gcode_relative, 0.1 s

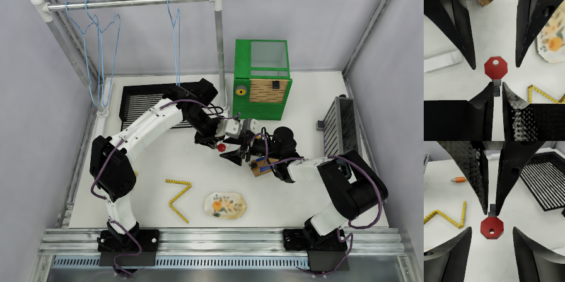R 269 -21 168, 21 98 -1, 98 -21 -1, 50. L 275 12 177, -14 -54 -83, -97 24 1, 11. Camera -174 -13 980, 50 4 -87, 0 -100 -4

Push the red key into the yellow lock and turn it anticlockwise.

T1 G91 G1 X-1.0 Y0.0 Z0.1 A0.0 B0.0 C0.5 S7.7
T2 G91 G1 X-0.3 Y-0.4 Z0.0 A0.0 B0.0 C0.0 S0.0
